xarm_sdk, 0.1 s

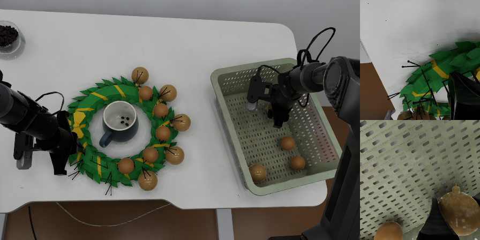R 406 -388 35, 14 -15 -98, 94 -27 18, 47. L 287 140 45, 11 -34 -93, 99 2 11, 0. Camera 5 0 850, 41 -13 -90, -5 -99 12
right.set_servo_cartesian([405.6, -387.9, 35.2, 169.4, 6.1, 72.8])
right.set_gripper_position(404)
left.set_servo_cartesian([287.2, 140.3, 45.0, 173.1, 19.8, 89.0])
left.set_gripper_position(0)

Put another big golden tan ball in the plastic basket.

right.set_servo_cartesian([407.9, -387.8, 36.0, 169.0, 5.8, 72.4])
right.set_gripper_position(33)
left.set_servo_cartesian([285.0, 144.7, 36.7, 173.7, 18.7, 89.3])
left.set_gripper_position(3)
